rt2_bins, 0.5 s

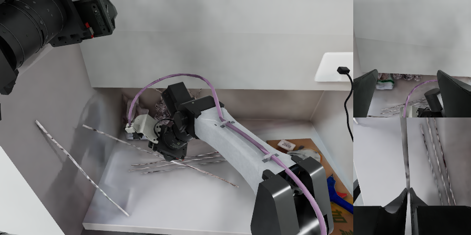R 276 10 190, 22 51 -83, 98 -12 19, 4. L 238 131 602, 99 -12 6, -13 -97 21, 87. Camera -163 -23 720, 76 1 -65, 1 -100 0

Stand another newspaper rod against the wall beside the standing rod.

0 109 184 175 198 123 105 255 128 128 128 128 128 128 0
